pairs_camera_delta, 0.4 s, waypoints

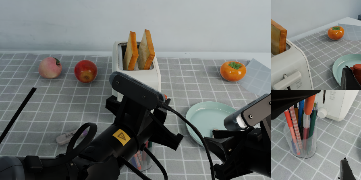R 147 92 416, -46 -2 89, 83 -36 42, 20. L 49 24 437, 54 -39 75, 82 45 -35, 14. Camera 525, 3 -74 -67

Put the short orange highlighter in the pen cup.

R: position x=+0 y=+0 z=+0 rotation rx=-0.1 ry=+0.0 rz=+0.0 grip=-1 | L: position x=-10 y=+40 z=+28 rotation rx=+1.6 ry=-6.2 rz=-3.8 grip=-4
